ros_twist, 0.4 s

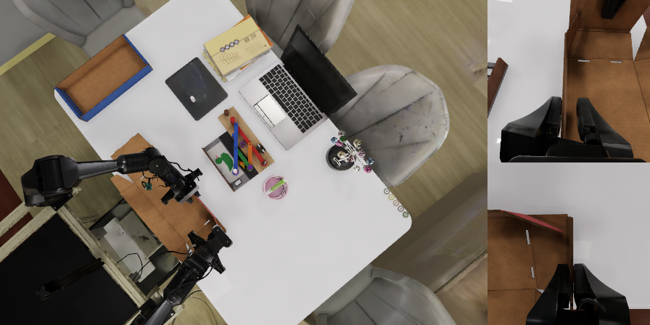R 318 -225 67, 8 -2 -100, 3 -100 3, 2. L 376 -53 51, -1 -67 -75, -100 0 2, 16. Camera 533 -142 1063, 6 7 -100, 77 -64 0

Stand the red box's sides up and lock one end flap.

right_twist: {linear: {x: 0.001, y: 0.001, z: 0.002}, angular: {x: 0.03, y: -0.02, z: -0.02}}
right_gripper: {position: 0.000}
left_twist: {linear: {x: 0.023, y: -0.005, z: -0.004}, angular: {x: -0.04, y: 0.00, z: 0.02}}
left_gripper: {position: 0.000}
